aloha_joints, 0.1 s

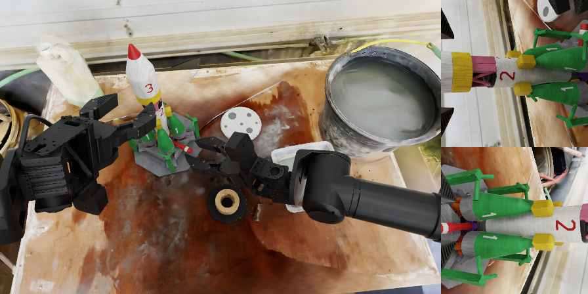R joints -52 -50 82 -114 -63 13 -12, 475 37 85, 52 72 -46, 80 -59 -1, 41. L joints -93 70 -84 -136 -63 -25 -55, 495 144 280, 82 -30 -49, 34 94 0, 72. Camera 155 -5 761, 44 -3 -90, -7 -100 0
[-1.619, 1.227, -1.463, -2.373, -1.097, -0.437, -0.956, 0.67, -0.906, -0.877, 1.426, -1.989, -1.096, 0.232, -0.212, 0.38]

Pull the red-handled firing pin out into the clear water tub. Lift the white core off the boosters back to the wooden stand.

[-1.618, 1.227, -1.463, -2.373, -1.097, -0.437, -0.956, 0.66, -0.923, -0.862, 1.428, -1.958, -1.100, 0.252, -0.180, 0.37]
